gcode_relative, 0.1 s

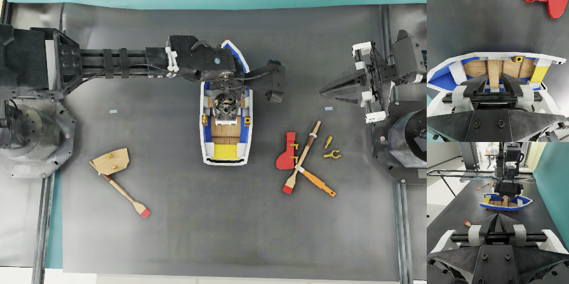R 72 -212 175, -13 93 -34, 99 14 2, 3. L 87 -12 57, -3 -3 -100, -100 0 3, 34. Camera -149 -8 816, 18 3 -98, 2 -100 -3

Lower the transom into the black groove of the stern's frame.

T1 G91 G1 X0.0 Y0.0 Z0.0 A0.0 B0.0 C0.0 S2.8
T2 G91 G1 X-0.1 Y0.5 Z6.9
